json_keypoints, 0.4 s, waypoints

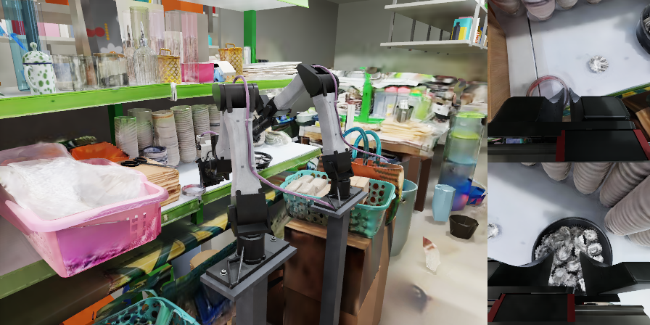R 486 -303 82, 75 25 -61, 39 -91 11, 57. L 417 -4 19, 88 -23 -41, -26 -97 -1, 10. Camera -403 723 434, 62 -72 -29, -76 -65 0
{"right": {"points": [395.5, -332.8, 154.8, 470.8, -268.2, 77.1, 500.8, -338.4, 85.9]}, "left": {"points": [311.7, 24.2, 67.9, 413.6, -18.0, 18.5, 421.3, 10.6, 18.7]}}

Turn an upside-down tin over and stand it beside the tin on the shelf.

{"right": {"points": [396.5, -333.4, 132.8, 467.7, -267.2, 52.8, 498.3, -336.4, 58.8]}, "left": {"points": [309.9, 24.3, 103.0, 415.2, -16.4, 61.0, 421.1, 5.6, 60.5]}}
